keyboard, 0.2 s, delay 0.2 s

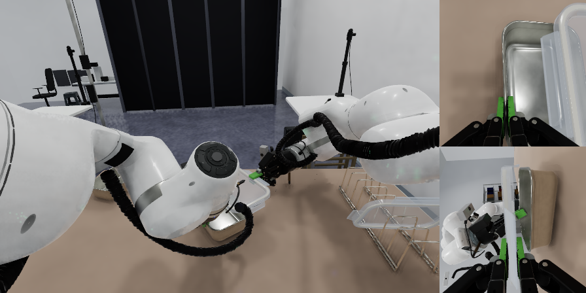R 90 402 609, -85 9 -52, 8 100 4, 13. L -68 451 477, -14 86 50, 85 -15 50, 7. Camera 502, -2 42 91, 100 6 0

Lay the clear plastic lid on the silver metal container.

R> a2 f2 s2 x13 L> x7
